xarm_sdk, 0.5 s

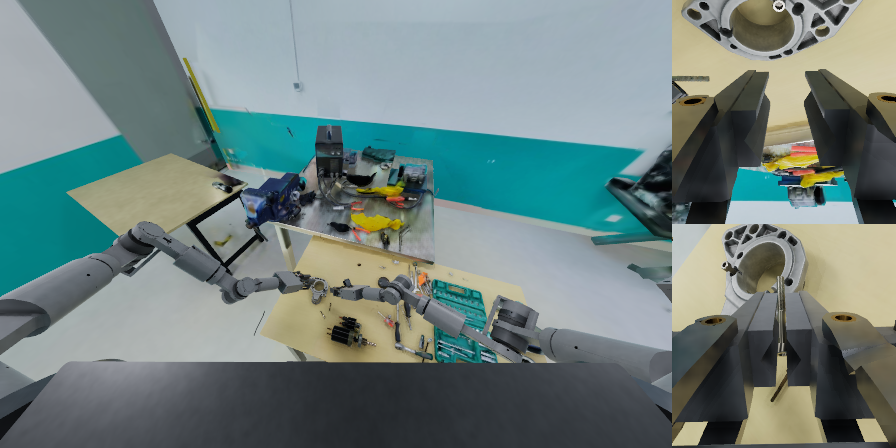R 526 19 90, 41 58 -70, 44 -80 -41, 4. L 563 137 123, 48 -48 -74, 71 70 0, 20. Base. Camera 105 1 959, 71 1 -71, 0 -100 -1
right.set_servo_cartesian([526.3, 18.7, 89.9, -149.9, -35.7, 10.1])
right.set_gripper_position(47)
left.set_servo_cartesian([563.2, 136.9, 123.2, -179.9, 42.5, 134.8])
left.set_gripper_position(234)
base.move(0.0, 0.0, 0.0)

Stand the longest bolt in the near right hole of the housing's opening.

right.set_servo_cartesian([540.6, 27.8, 96.1, -137.3, -15.5, -19.1])
right.set_gripper_position(0)
left.set_servo_cartesian([563.2, 136.8, 123.2, -179.9, 42.5, 134.8])
left.set_gripper_position(251)
base.move(-0.1, 0.0, 0.0)
